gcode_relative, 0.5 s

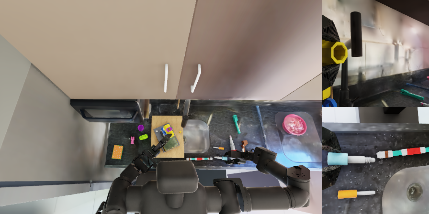R 219 -431 22, 4 36 -93, 99 -10 0, 24. L 332 -12 285, 71 -70 1, 0 -1 -100, 40. Camera 77 58 1347, 39 -1 -92, 0 -100 1

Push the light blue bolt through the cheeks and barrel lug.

T1 G91 G1 X27.1 Y60.5 Z69.4 A1.5 B-15.8 C4.5 S0.0
T2 G91 G1 X0.0 Y0.0 Z0.0 A0.0 B0.0 C0.0 S0.0
